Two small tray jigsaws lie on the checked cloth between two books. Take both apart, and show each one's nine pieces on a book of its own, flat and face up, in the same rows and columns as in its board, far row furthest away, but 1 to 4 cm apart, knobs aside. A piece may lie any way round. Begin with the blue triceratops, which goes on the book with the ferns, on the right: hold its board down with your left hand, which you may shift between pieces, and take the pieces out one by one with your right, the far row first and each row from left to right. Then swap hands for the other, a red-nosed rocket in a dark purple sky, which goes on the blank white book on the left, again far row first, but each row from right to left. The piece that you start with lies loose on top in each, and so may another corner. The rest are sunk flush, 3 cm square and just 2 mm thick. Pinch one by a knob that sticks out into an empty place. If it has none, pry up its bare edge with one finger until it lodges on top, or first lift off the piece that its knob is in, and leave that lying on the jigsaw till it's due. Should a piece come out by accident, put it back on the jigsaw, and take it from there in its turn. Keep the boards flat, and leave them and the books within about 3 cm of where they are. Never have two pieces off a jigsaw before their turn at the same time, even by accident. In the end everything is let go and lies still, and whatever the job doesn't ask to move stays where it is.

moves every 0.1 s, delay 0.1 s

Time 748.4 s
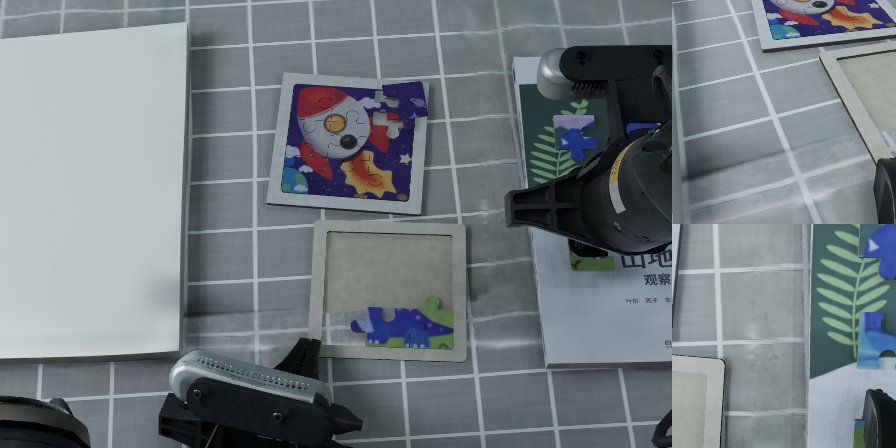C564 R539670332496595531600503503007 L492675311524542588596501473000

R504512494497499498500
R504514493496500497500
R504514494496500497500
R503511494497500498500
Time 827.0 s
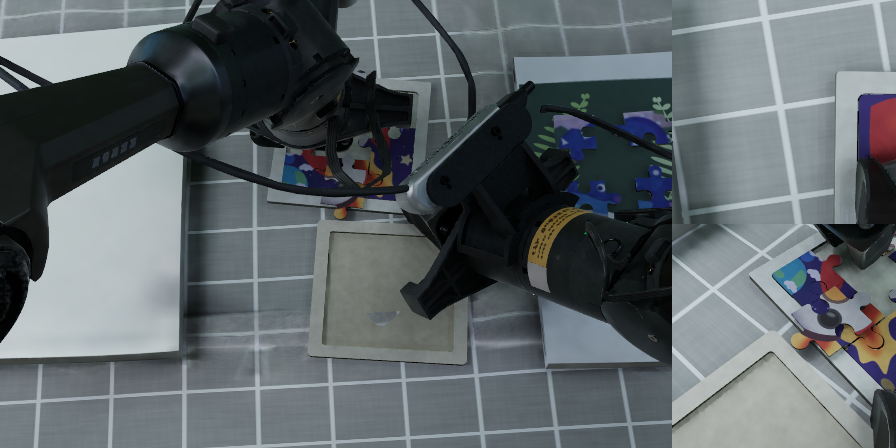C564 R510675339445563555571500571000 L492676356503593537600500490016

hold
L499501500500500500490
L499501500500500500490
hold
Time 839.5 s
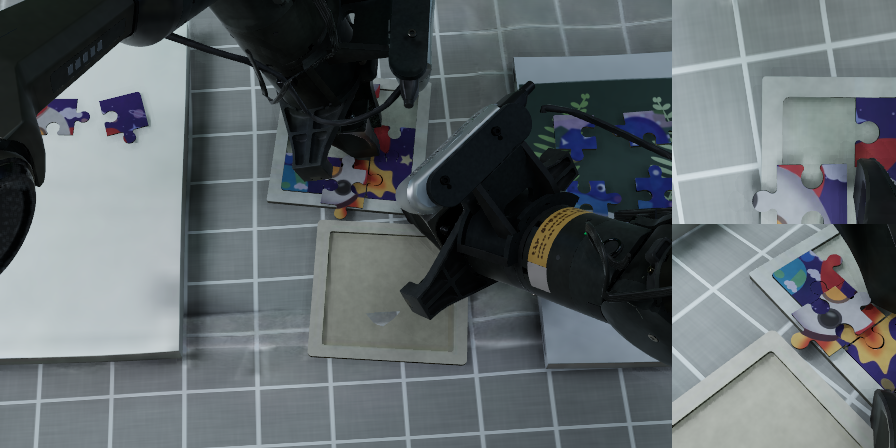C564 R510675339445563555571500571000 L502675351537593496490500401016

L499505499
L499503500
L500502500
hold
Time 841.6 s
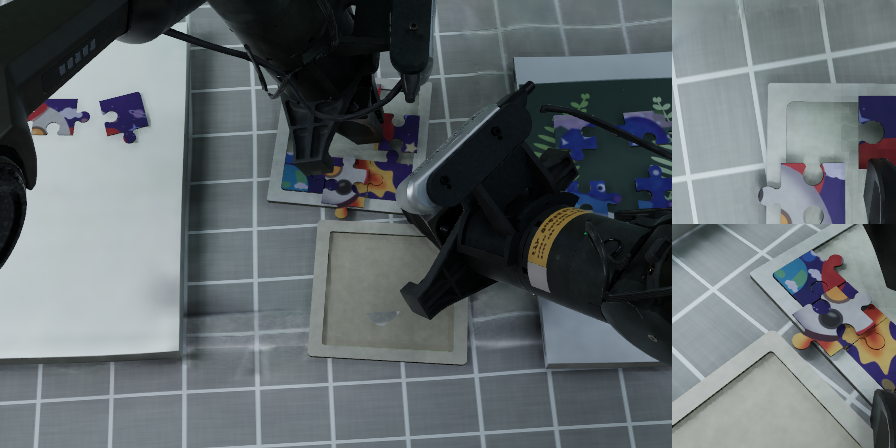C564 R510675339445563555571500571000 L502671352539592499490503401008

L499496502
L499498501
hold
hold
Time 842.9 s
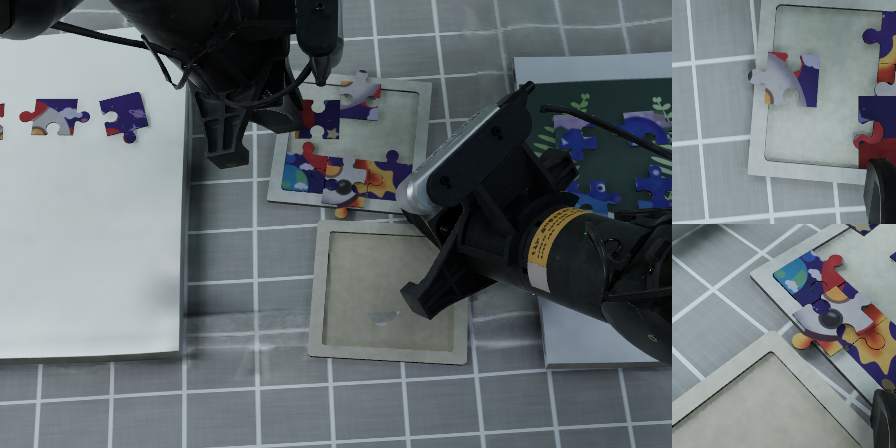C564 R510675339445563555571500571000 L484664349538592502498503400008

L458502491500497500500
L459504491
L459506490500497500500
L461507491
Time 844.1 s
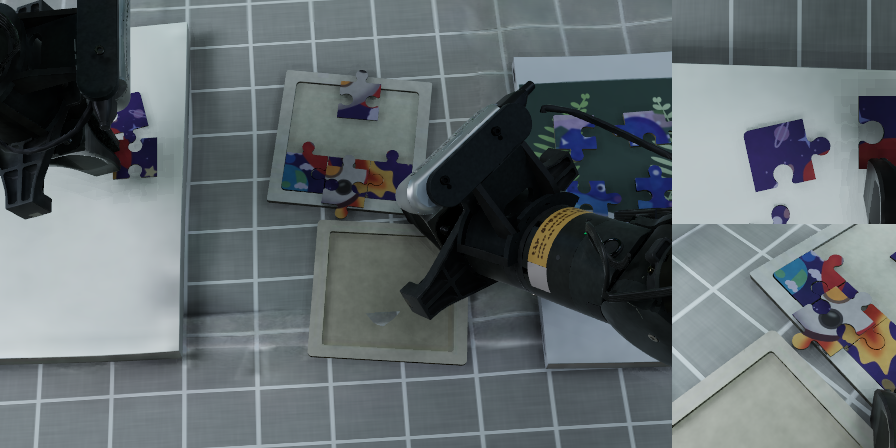C564 R510675339445563555571500571000 L456667343538592505507502400008

L498510497498499500500
L499512496
L499514496497500500500
L500514496497500500500
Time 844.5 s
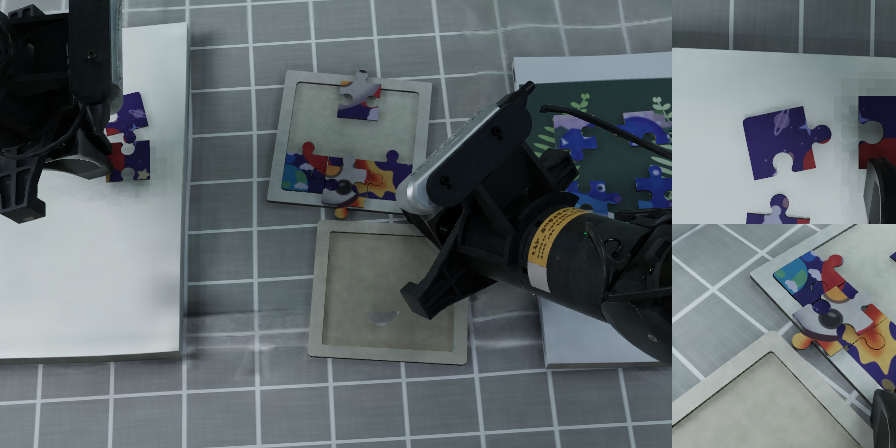C564 R510675339445563555571500571000 L456668343538592505508502400008

L500512496
L500510497
L500509497
L500509497
L500509497
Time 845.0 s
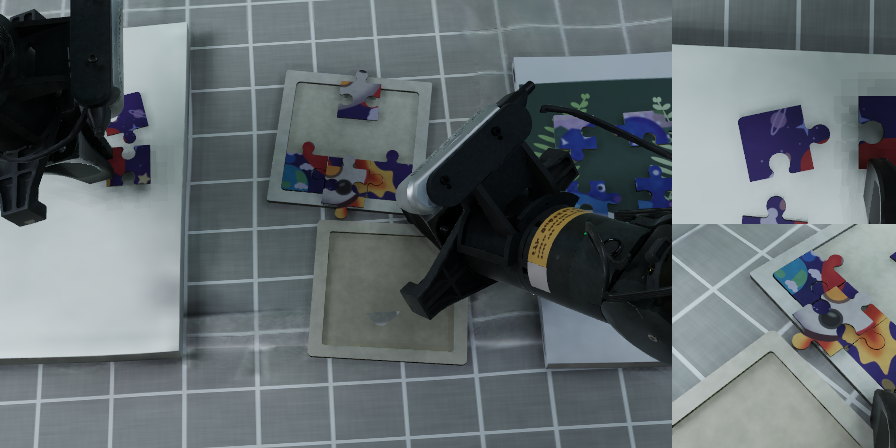C564 R510675339445563555571500571000 L455669343538593504508501400008

L500508498
L500505499
L500502499
hold
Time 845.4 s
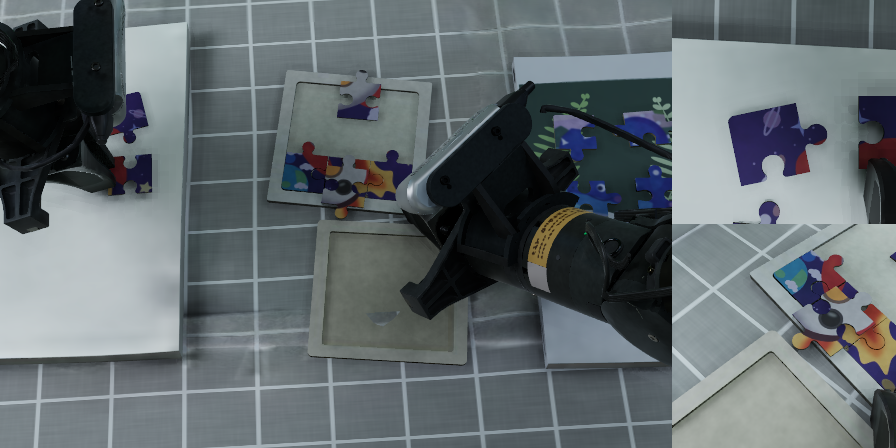C564 R510675339445563555571500571000 L455671342538593503508500400008

hold
hold
hold
L500491502503500500528
L501482504506500500528
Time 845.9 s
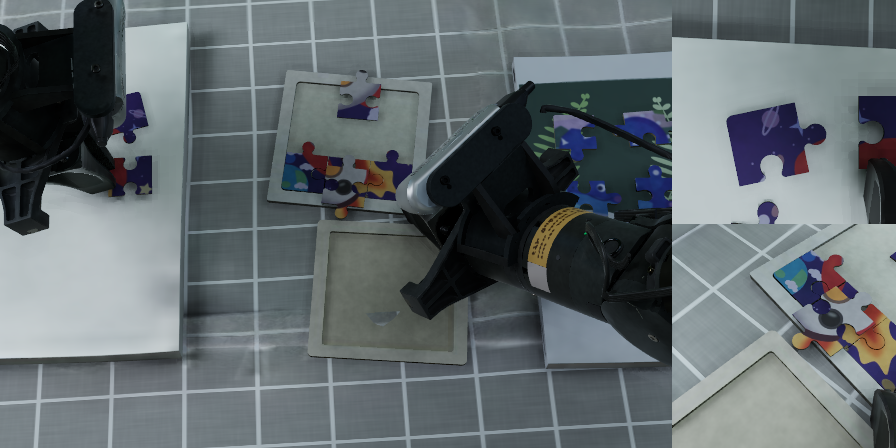C564 R510675339445563555571500571000 L455671342538593503508500400013

L504480505505493500517
L507482506503485500500
L513487506500479500500
L518490505499476500500
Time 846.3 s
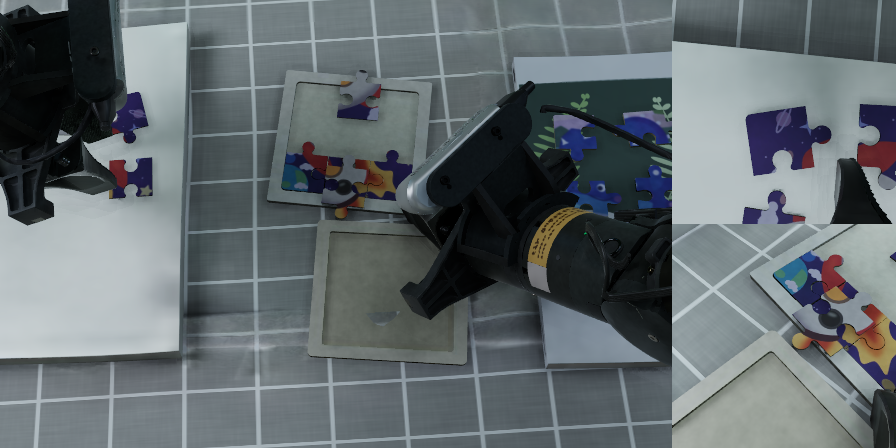C564 R510675339445563555571500571000 L457666343537592509516503401033

L523492505498476500500
L526493505498475500500
L530493506499475500500
L532492508500475500500
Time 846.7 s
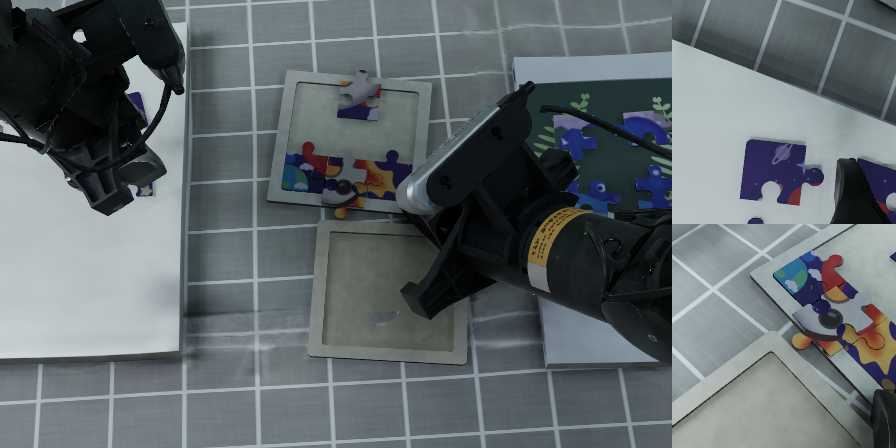C564 R510675339445563555571500571000 L466666344533593515545499411033

L535492509500475500500
L536491511501475500500
L537494512501475500500
L537497512500474500500
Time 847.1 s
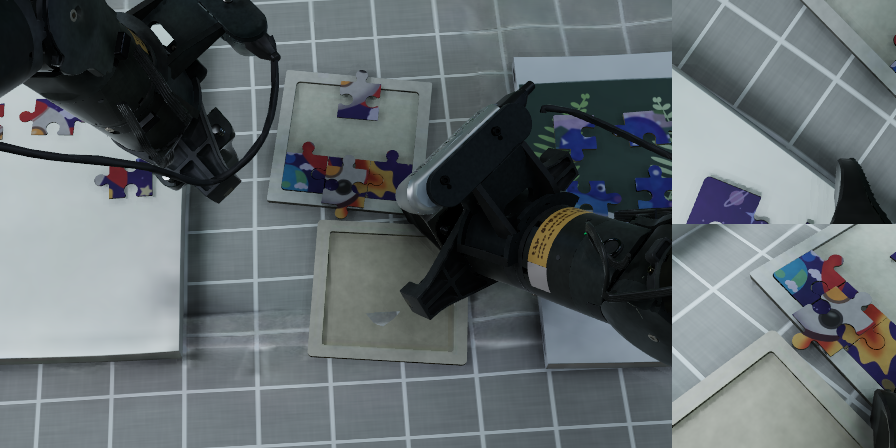C564 R510675339445563555571500571000 L476665345528594521565498424033

L537498512500474500500
L536498511500475500500
L524497509501483500500
L520498507501484500500
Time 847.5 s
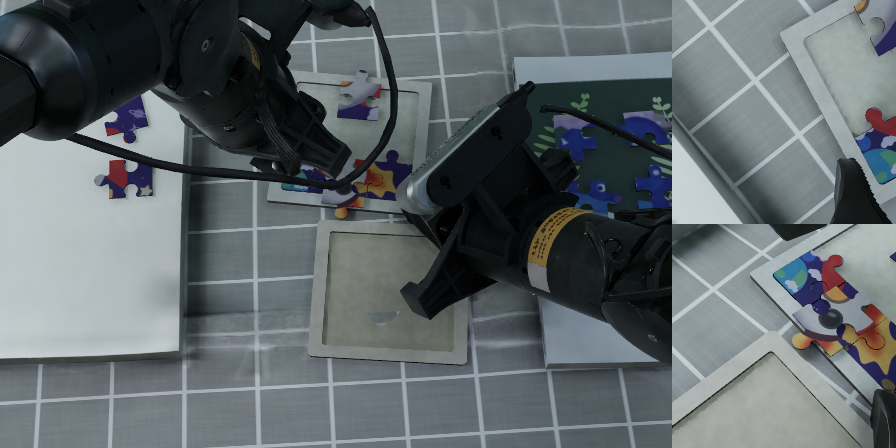C564 R510675339445563555571500571000 L489666347519595526585497447033

L519500506500484500500
L518500505500485500500
L516500505500485500500
L513499504500485501500
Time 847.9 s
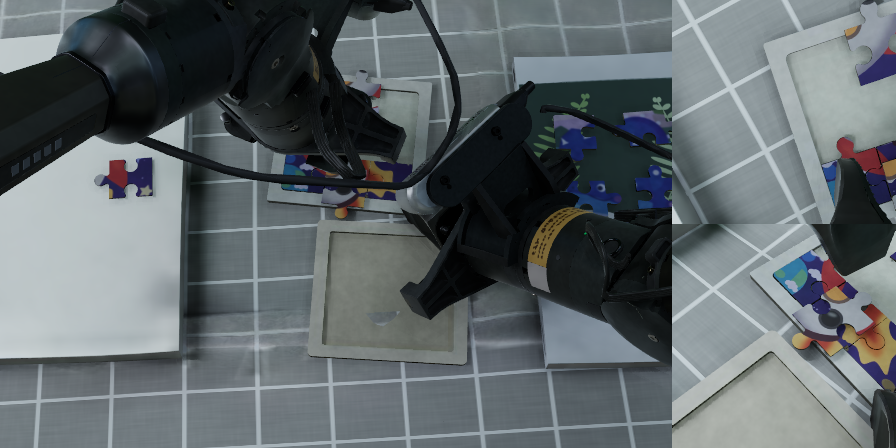C564 R510675339445563555571500571000 L494668348515595528592497461033

L512499504500486501500
L510498504501489500500
L508500504501489500500
L507501504501489500500
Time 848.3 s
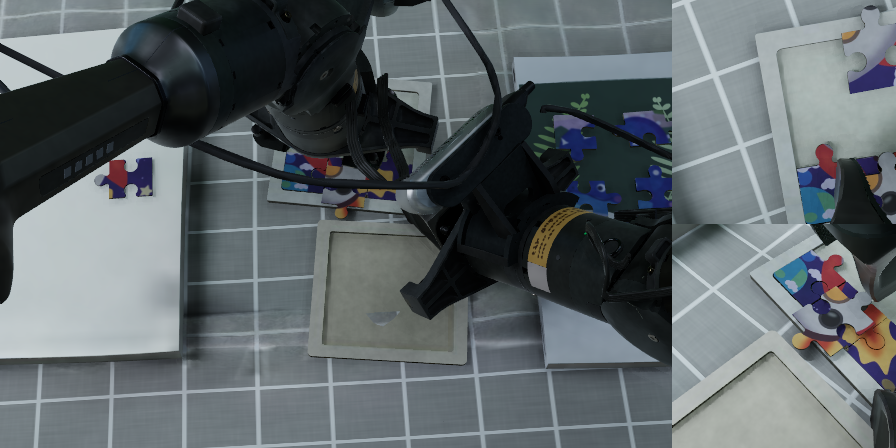C564 R510675339445563555571500571000 L497669348510595528597497475033

L507502503500488500500
L506501503501489500500
L504498503501493501500
L503496503502497501500
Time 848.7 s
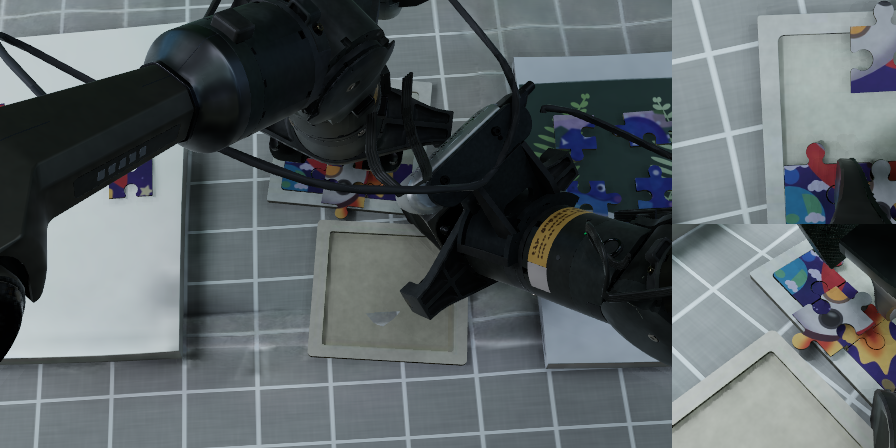C564 R510675339445563555571500571000 L499671348507596528599497487033

L502495504
L502495504
L502495503
L502495503
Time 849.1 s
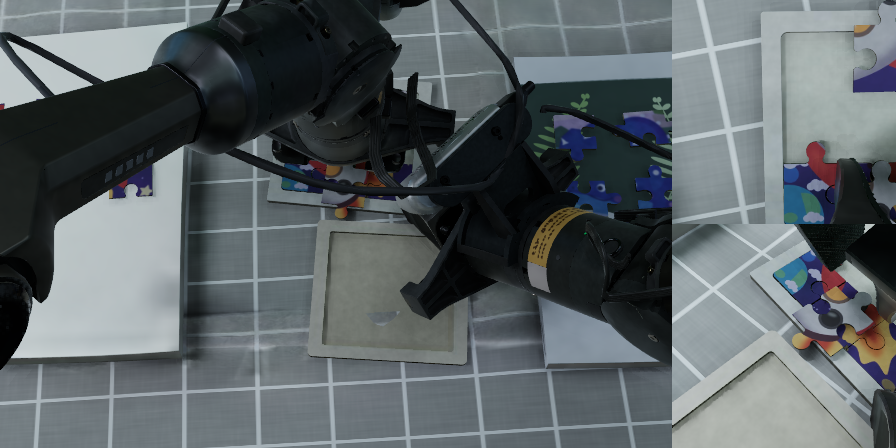C564 R510675339445563555571500571000 L499671348506596528599498487033

L502495503
L502496502
L501498501
hold
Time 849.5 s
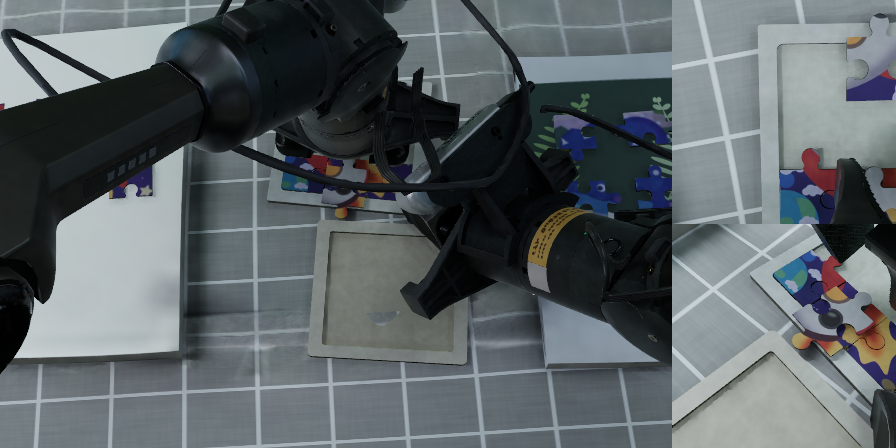C564 R510675339445563555571500571000 L499670349506595530599498487033

hold
hold
L499505499499500501484
L499509499498500501484
L499511498498500501491
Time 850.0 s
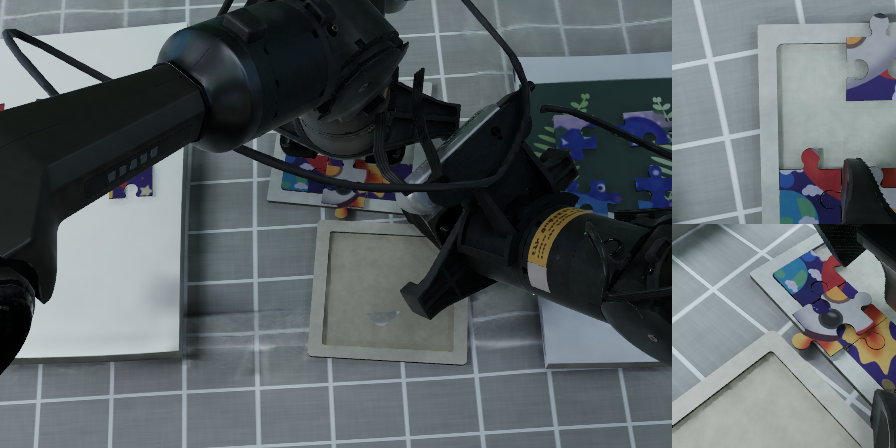C564 R510675339445563555571500571000 L499671349505595530599498487024

L499511498498500501500
L499510498498500501500
L499510498
L499511498498500501500
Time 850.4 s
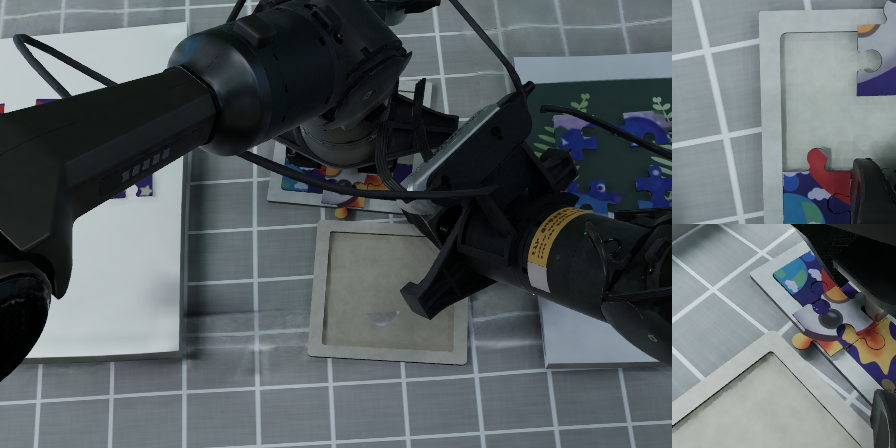C564 R510675339445563555571500571000 L499674348504596527599500487020

L499508499
L499506499
L500503500
L500503500
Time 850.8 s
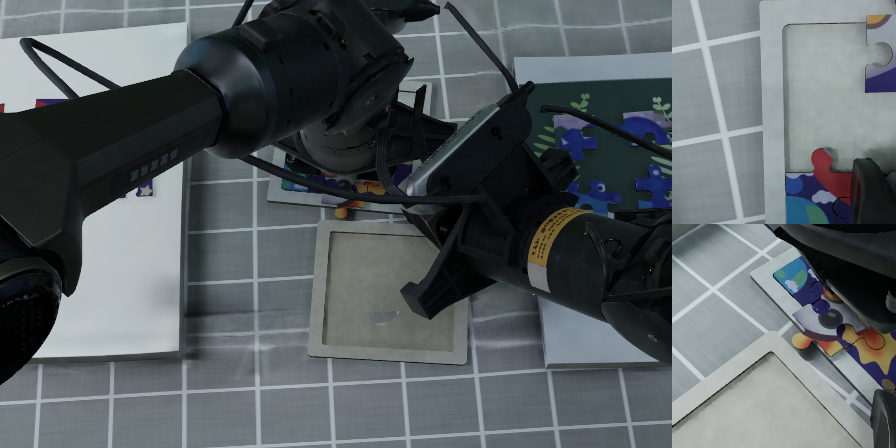C564 R510675339445563555571500571000 L498676348503596527599501487020

L500503500
L500503500
L500502500
L500502500
L500502500
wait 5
L499501500500500501487
L499501500500500500487
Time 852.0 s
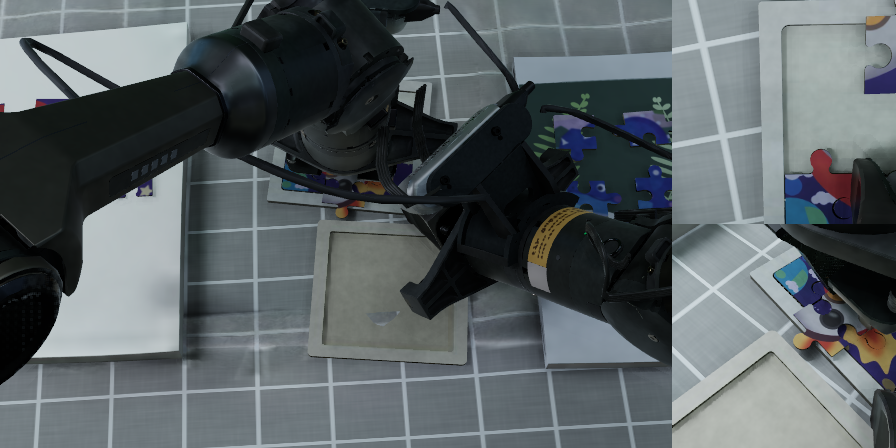C564 R510675339445563555571500571000 L499676348503596527599500487016

L498501499500500501494
L498501499
L499497499
L499492500501500500500
L500485501502500498500
L501477503504500497500
L501478502504500497500
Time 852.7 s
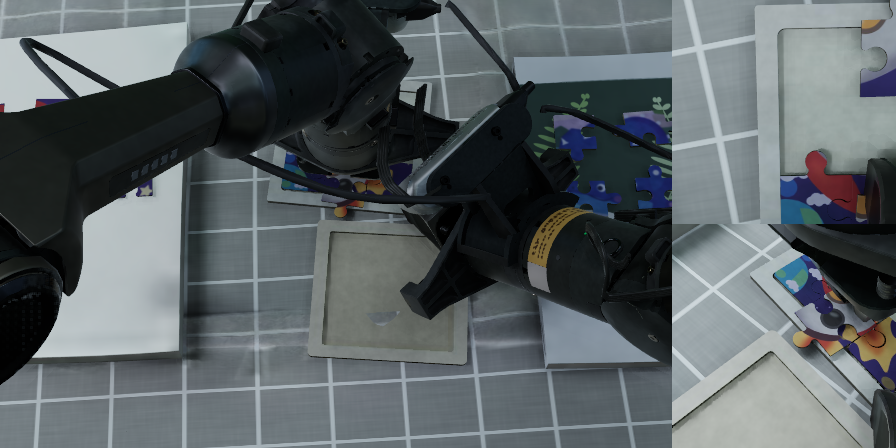C564 R510675339445563555571500571000 L499675348504596527599499487008

L501481502503500498500
L501486502
L500488501
L500488501
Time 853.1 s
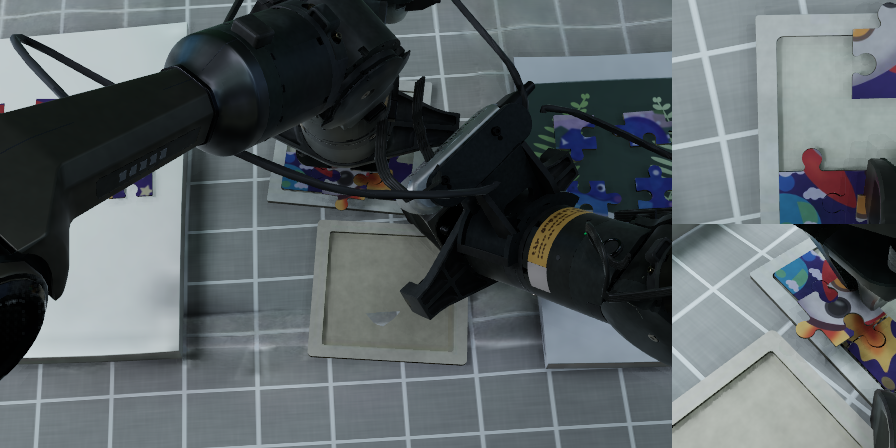C564 R510675339445563555571500571000 L499673349505596529599499487008

L501488502
L500490501
L501493501
L501495502
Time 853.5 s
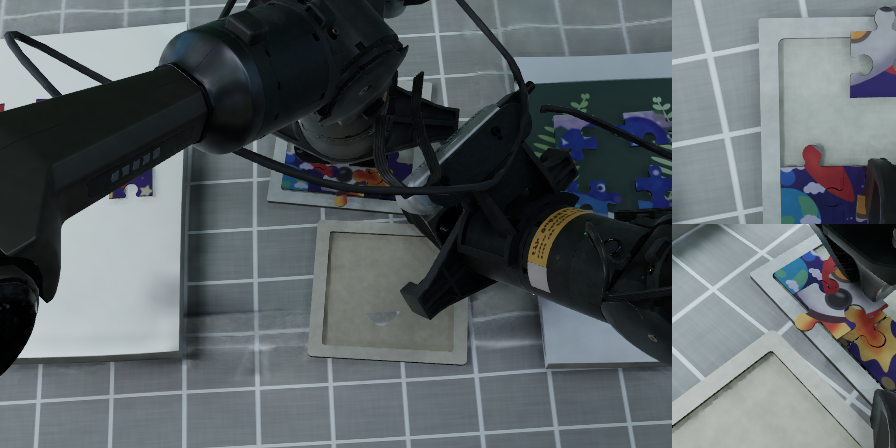C564 R510675339445563555571500571000 L499671349506595529599498487008

L501498501
L501498501
L501498501
L501499501
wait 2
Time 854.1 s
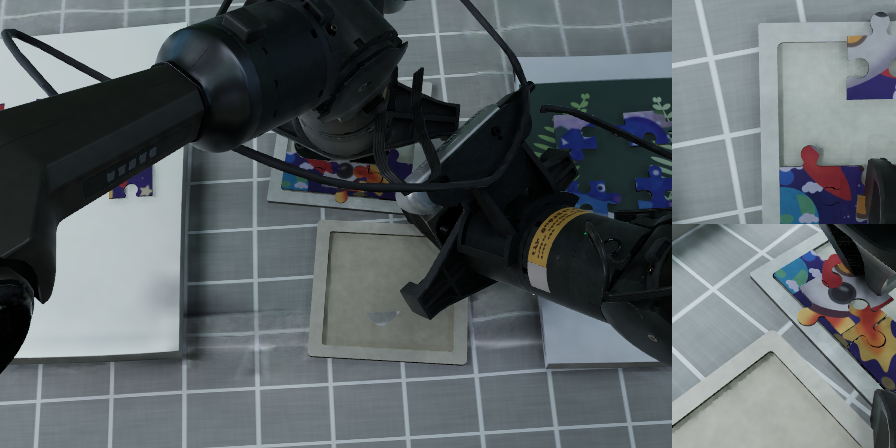C564 R510675339445563555571500571000 L499670349506595530599498487008

hold
L489494501500498500500
L477487501500495500500
L464488500499494500500
L454494499498494501500
L456500497498496501500
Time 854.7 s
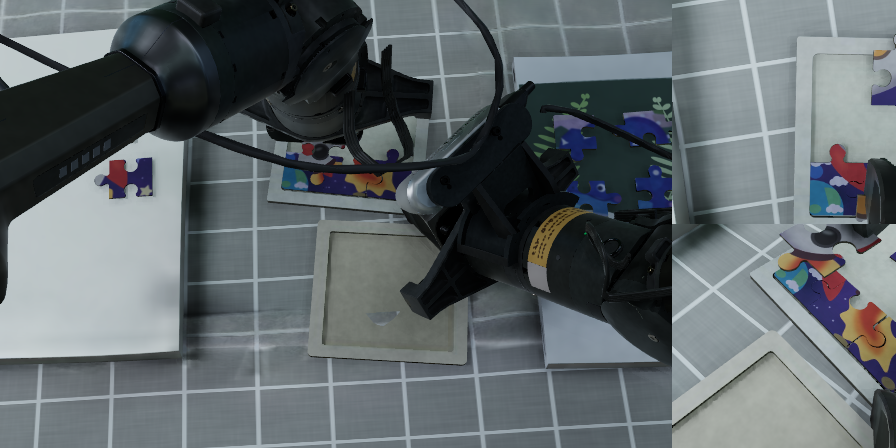C564 R510675339445563555571500571000 L490665350505595532600498492008

L458503496498496501500
L459503497499496500500
L463503497499497499500
L462503498499497499500
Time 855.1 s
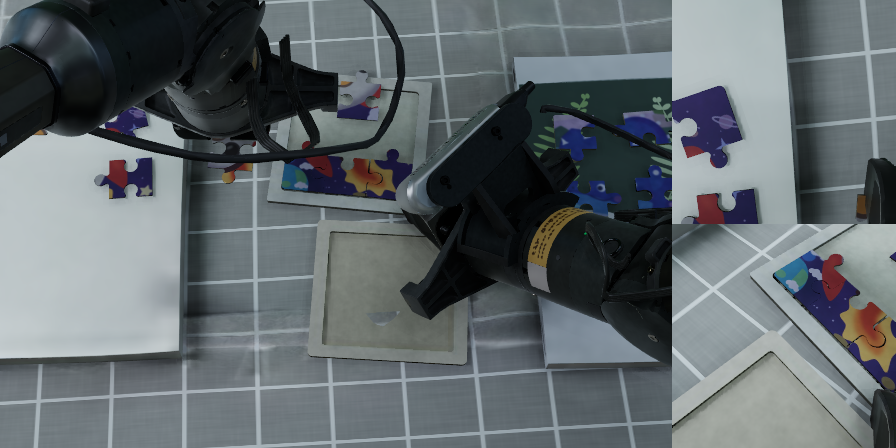C564 R510675339445563555571500571000 L478664350502595531600500496008

L460504498499497499500
L462505497499497499500
L462506497500497499500
L462507497500497499500
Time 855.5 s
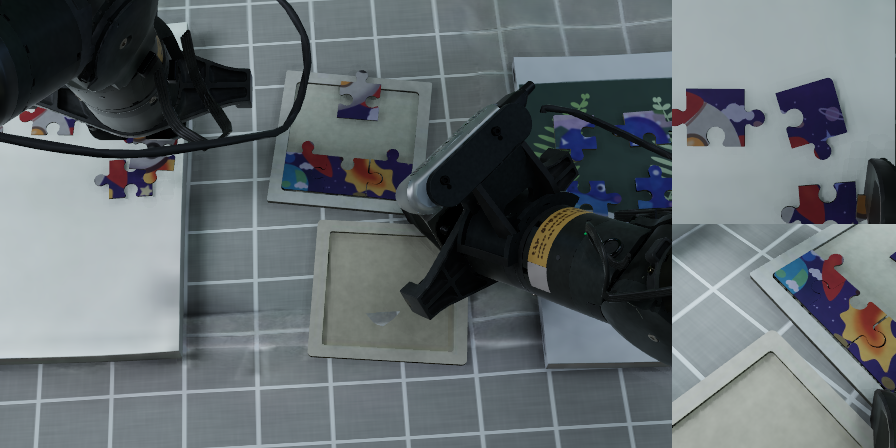C564 R510675339445563555571500571000 L463664349500595530600500500008

L464508497500497499500
L477507497499497499500
L482508497499497498500
L484510497500497498500
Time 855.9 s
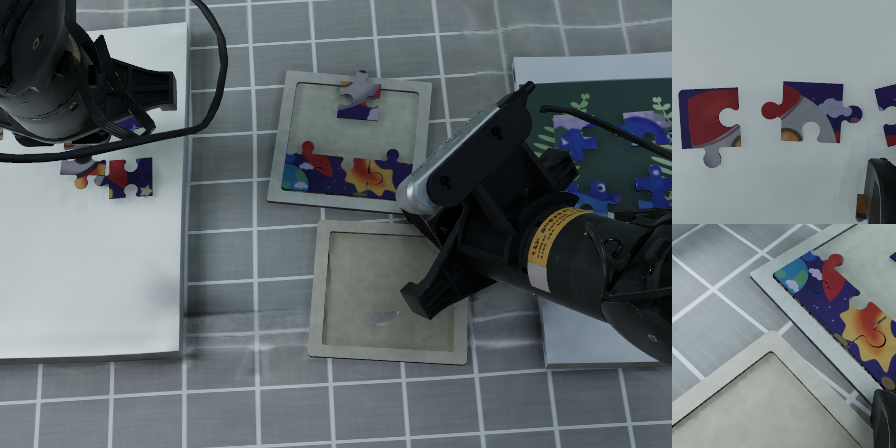C564 R510675339445563555571500571000 L453665349499595530600500503008

L484511497500497499500
L485510497500497499500
L488509497
L491507497
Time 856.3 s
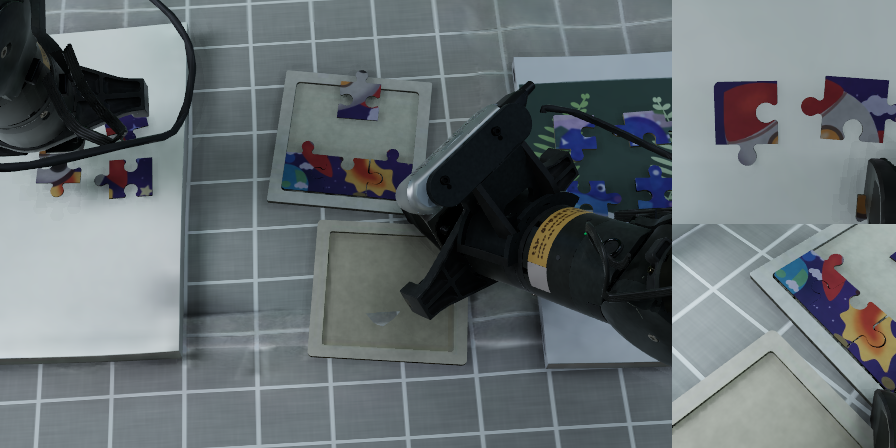C564 R510675339445563555571500571000 L448667349499595530600499506008

L495509497499498499500
L498511497498498499500
L499513496497499499500
L499515495496499500500
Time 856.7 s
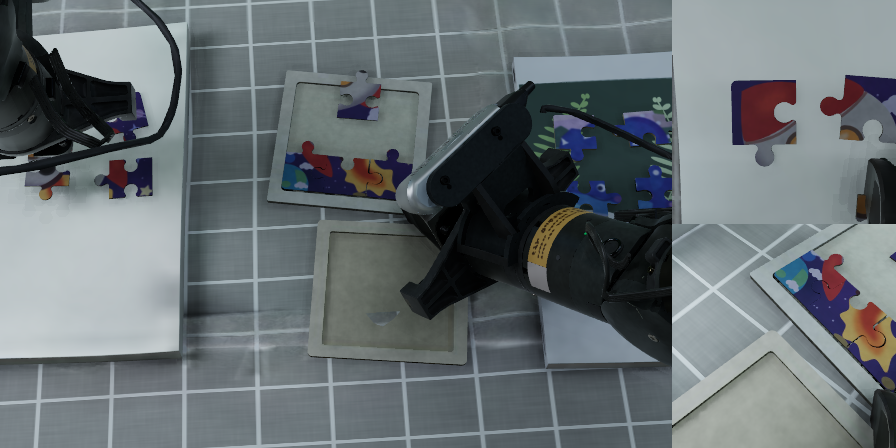C564 R510675339445563555571500571000 L447668349499595530600499506008

L499515495496499500500
L500513496497499500500
L500510496
L499509497
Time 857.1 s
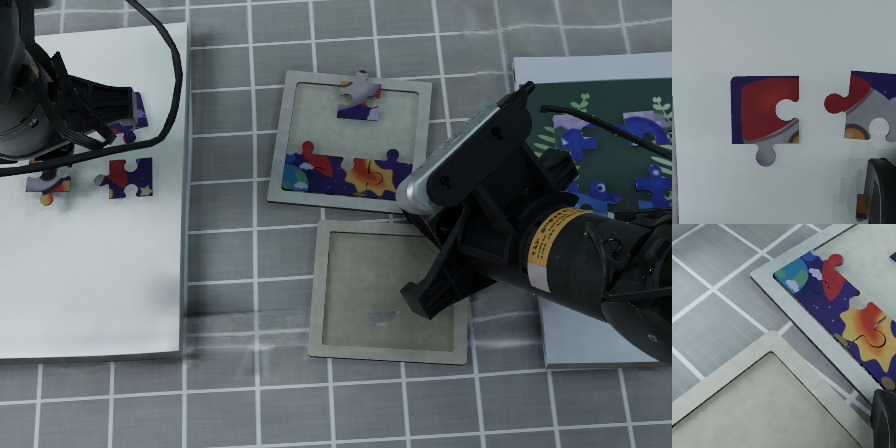C564 R510675339445563555571500571000 L447669348498596528600500506008

L499509497
L499509497
L500508497
L500505498
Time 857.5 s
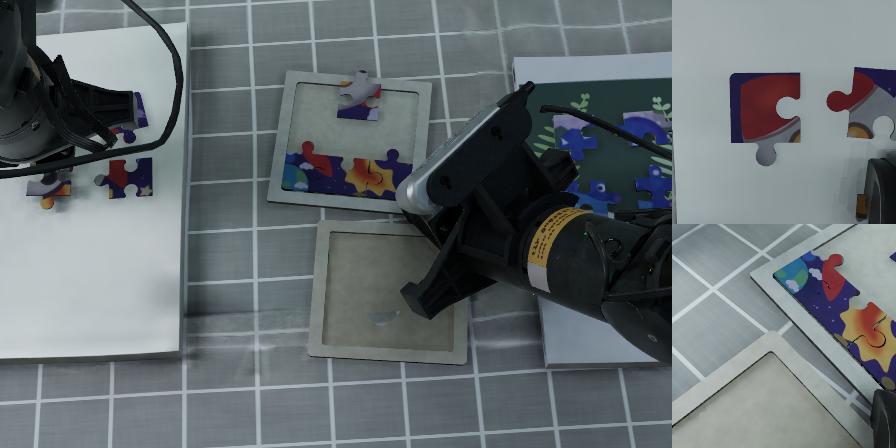C564 R510675339445563555571500571000 L446671348498596527600500506008

L500503499
hold
hold
hold
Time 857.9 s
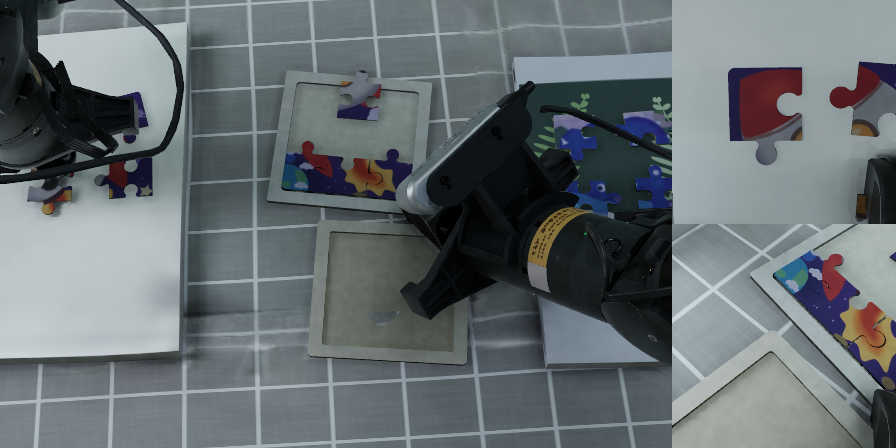C564 R510675339445563555571500571000 L446671348498596527600500507008

hold
L501491501503500499528
L501482504505500498528
L514478509505501498518
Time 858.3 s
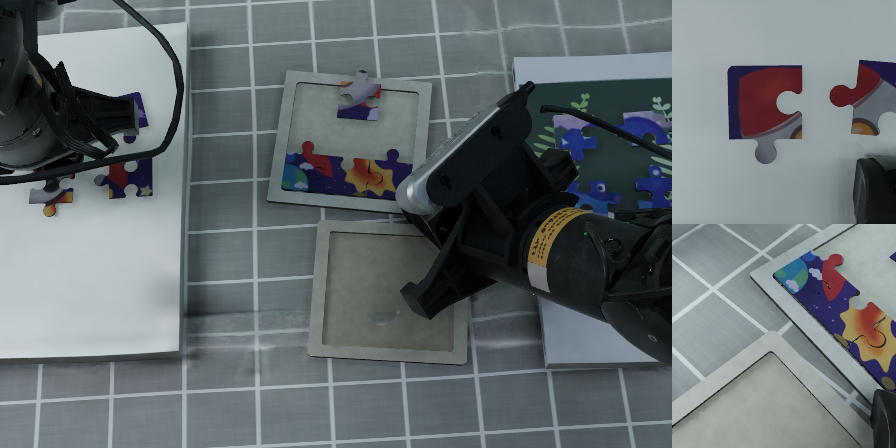C564 R510675339445563555571500571000 L447670348499596528600499507031

L527476514504503499500
L525481512502503500500
L529487511501504500500
L532493511500504501500
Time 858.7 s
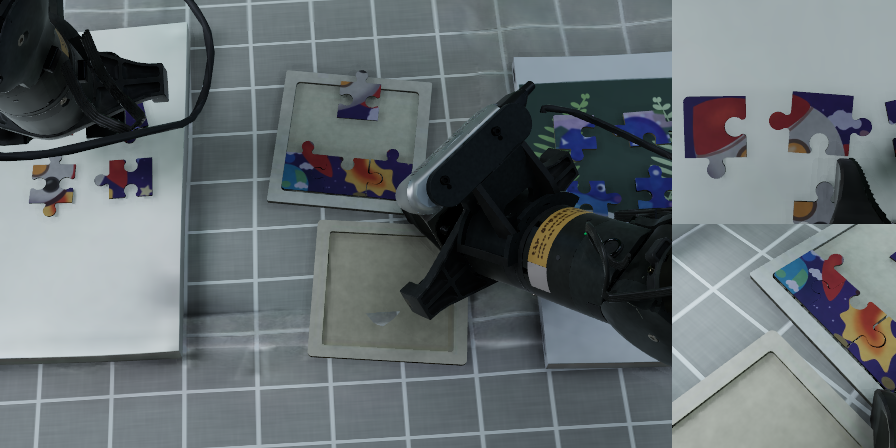C564 R510675339445563555571500571000 L454665351502595531600497506033

L538494513500504501500
L540494514500503502500
L541495515500503502500
L540495514500503502500
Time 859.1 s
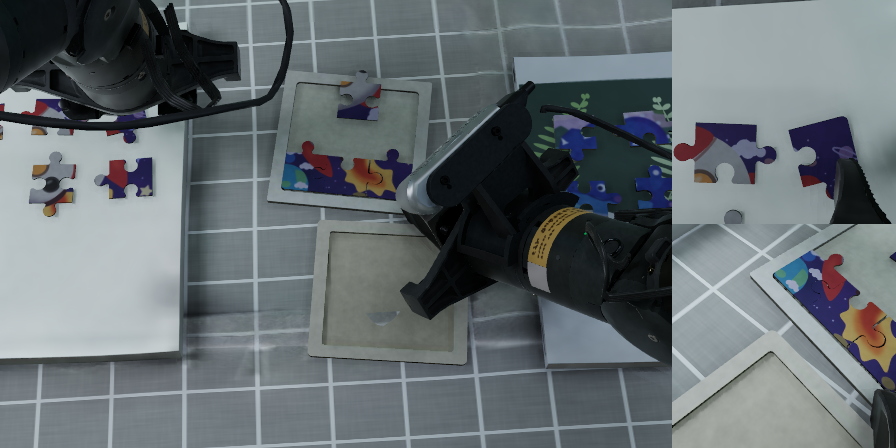C564 R510675339445563555571500571000 L468665356502595531600497502033

L540496514500503501500
L540497514500503501500
L540497514500503502500
L540499513500503502500
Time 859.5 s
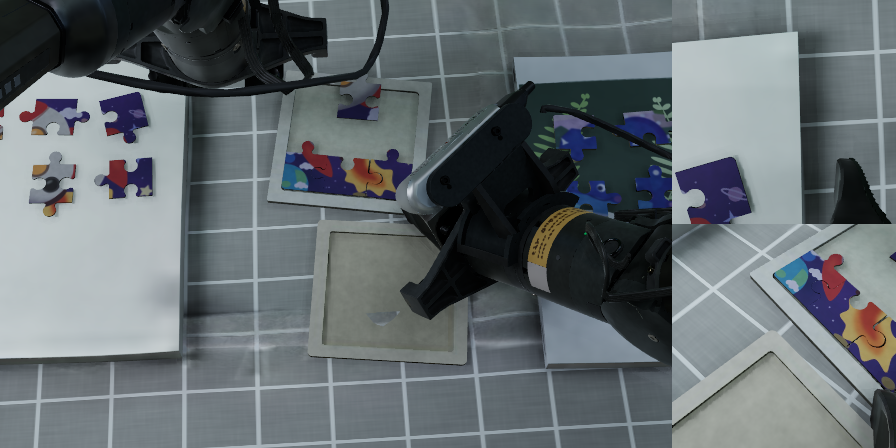C564 R510675339445563555571500571000 L482666361504595530600496500033

L537499512500503502500
L533500510500503502500
L526499508500503501500
L520500506500503501500
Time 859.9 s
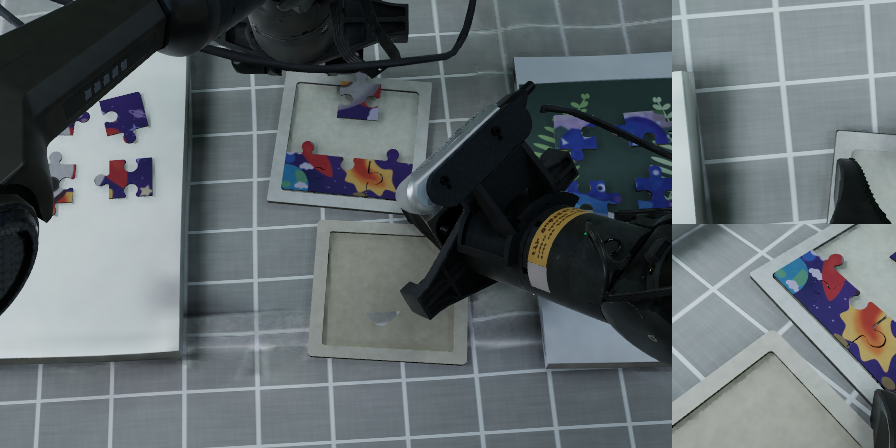C564 R510675339445563555571500571000 L493668364504596529600497497033

L516501505501503501500
L514501504
L512500503
L510499503500502501500
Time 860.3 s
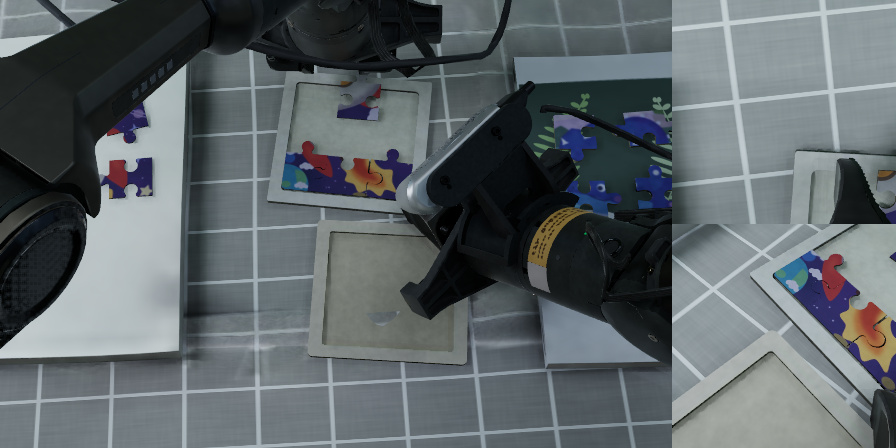C564 R510675339445563555571500571000 L498670366504596529600497495033

L509498503
L509498502
L509498501501503501500
L508497501
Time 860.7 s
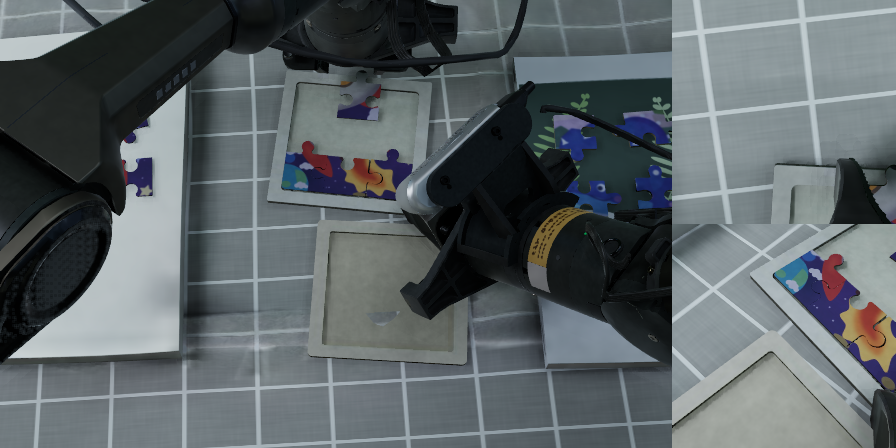C564 R510675339445563555571500571000 L500672366504596529600497494033

L506496501
L504494501
L503493501
L502493501
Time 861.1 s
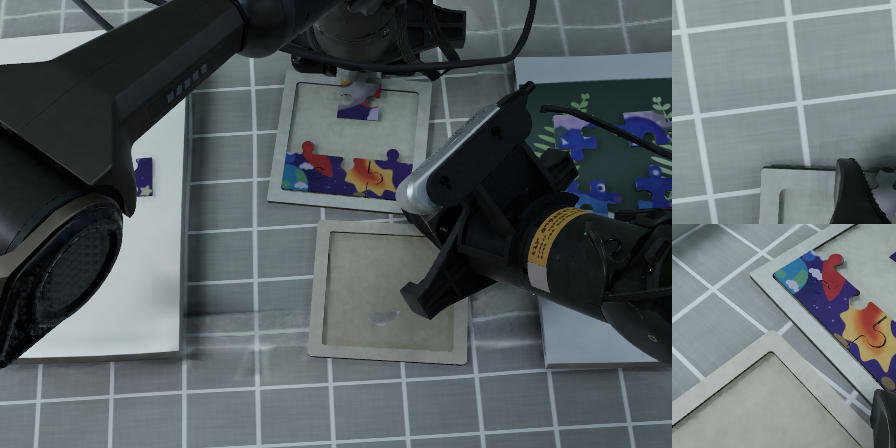C564 R510675339445563555571500571000 L501672366504596529600497494033

L502493501
L501494500
L500496500
L500497500
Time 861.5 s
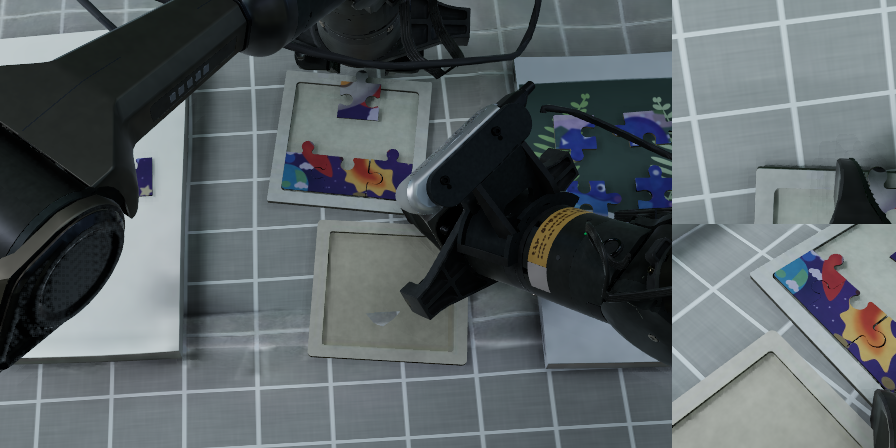C564 R510675339445563555571500571000 L502671366504596529600498493033

L500497501
L500497501
hold
hold
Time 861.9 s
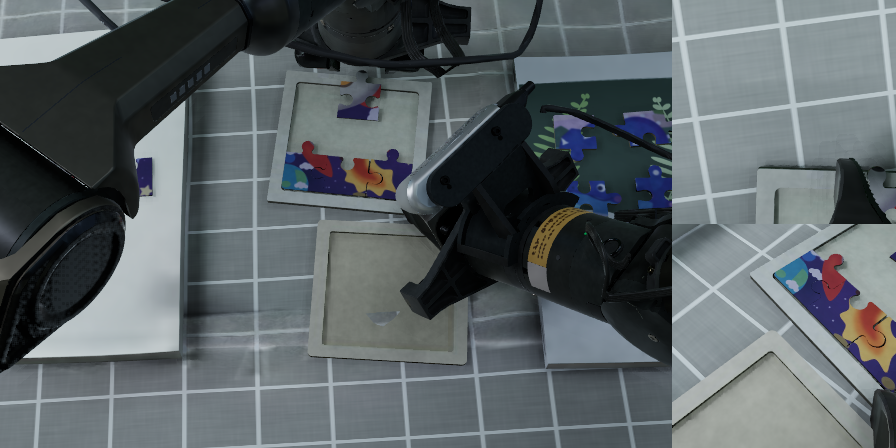C564 R510675339445563555571500571000 L502671367504595529600498492033

hold
L500504499499500501484
L499507499498500501484
L499510498498500502490
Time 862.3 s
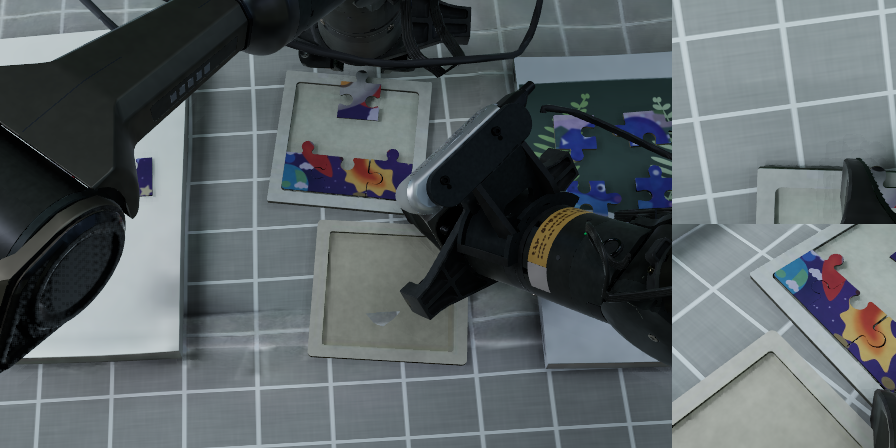C564 R510675339445563555571500571000 L502671367504596529600498492020

L499513498498500502500
L499515498497499502500
L499515498497499502500
L499514498497499502500
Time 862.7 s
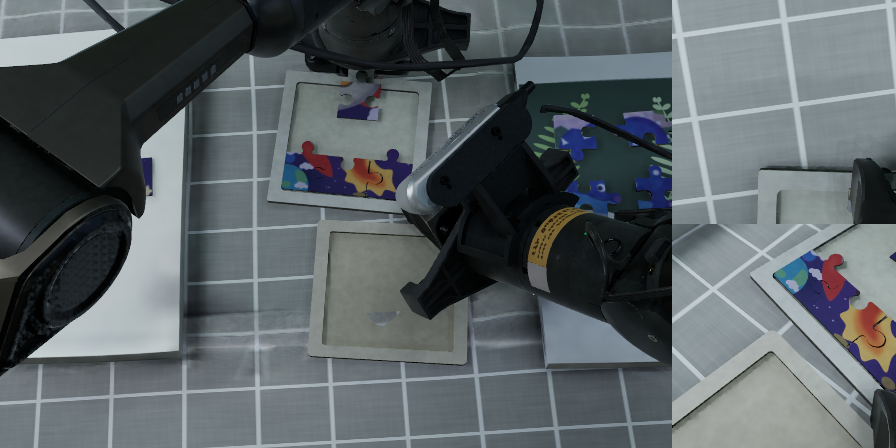C564 R510675339445563555571500571000 L501673366502596528600500492019

L499511498
L499508498
L500506498
L500506499
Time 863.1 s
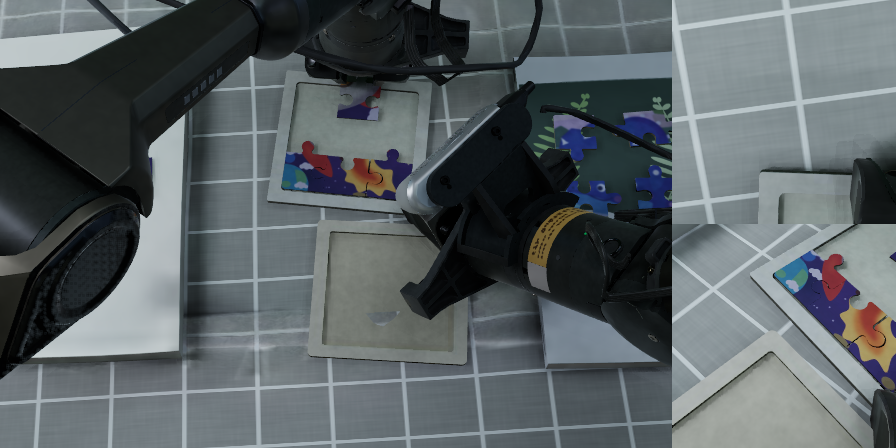C564 R510675339445563555571500571000 L501675366502596527600501492019

L500506499
L499506499
L499505499
L500503499
L500502499
L500502499
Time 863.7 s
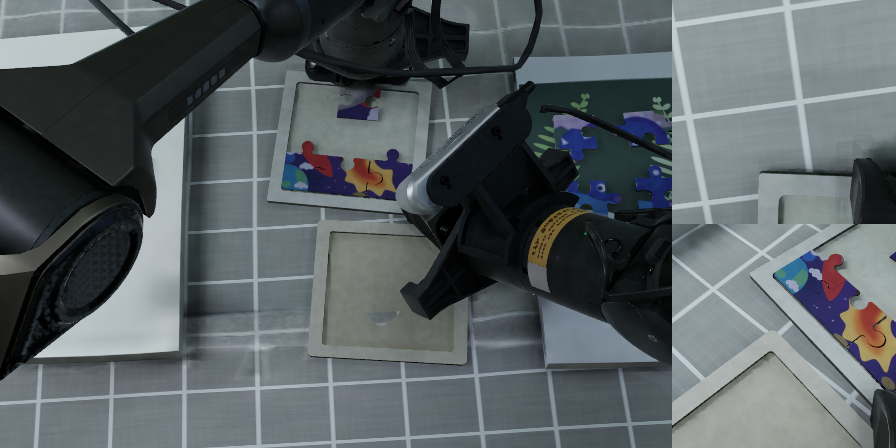C564 R510675339445563555571500571000 L501675366501596526600501492019

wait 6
L500501499500500500487
L500501500500500500487
L499501500500500500495
hold
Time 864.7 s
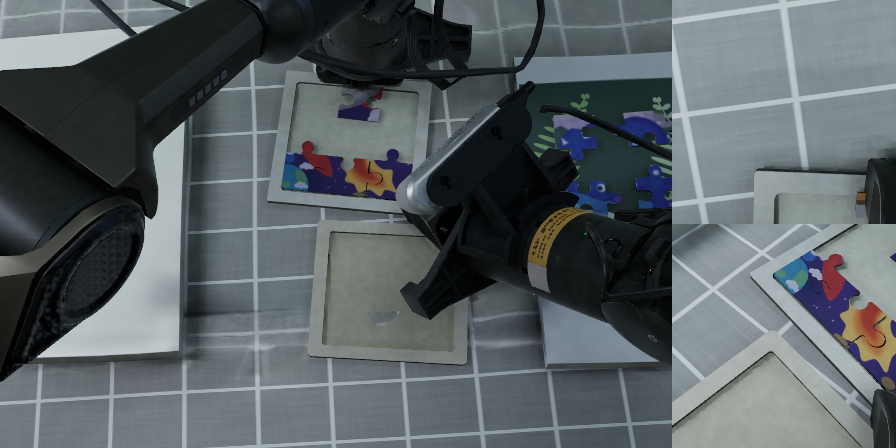C564 R510675339445563555571500571000 L502675366501596526600501493008

L499496501501500499500
L499492502
L500485503503500498500
L501477504504500497500
L501478504504500497500
L501481504504500497500
L500486503503500498500
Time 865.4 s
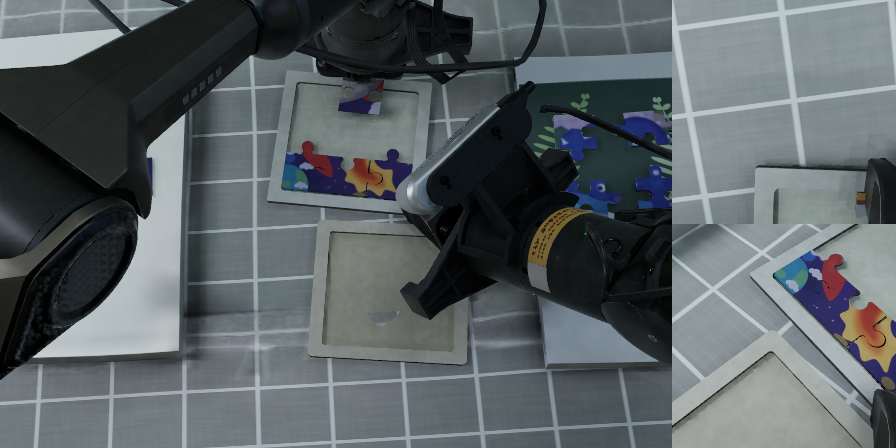C564 R510675339445563555571500571000 L502673366502596528600500493008

L500489503
L500489503
L500489503502500498500
L500491503
